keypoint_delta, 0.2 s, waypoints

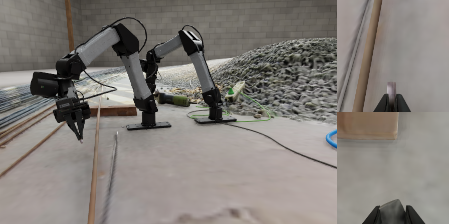R -124 219 1362, -22 98 -4, -15 1 99, 20. L -266 220 686, 39 74 -55, -91 21 -37, 6. Camera 304, 0 21 98, 100 1 0

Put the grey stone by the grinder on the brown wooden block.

R470496490504500503503501494 L499485528471510504465513494
